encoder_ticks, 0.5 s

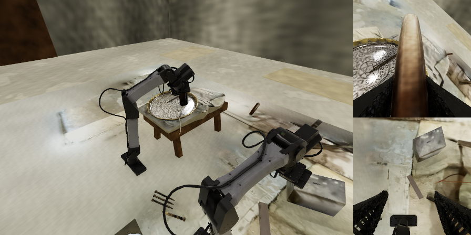R joints -14 76 99 -84 -5 -13, 272 -360 322, 49 -2 -87, -1 -100 2, 94. L joints -24 96 123 -81 -40 -64, 371 267 395, 68 40 -61, 67 -67 31, 49. Camera -287 -409 847, 55 62 -56, 74 -67 0
1886,2910,3171,1096,1988,1903,94,1773,3135,3451,1129,1593,1322,49

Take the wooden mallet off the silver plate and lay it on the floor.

1886,2910,3171,1096,1988,1903,94,1913,3024,3347,1186,1682,1489,6
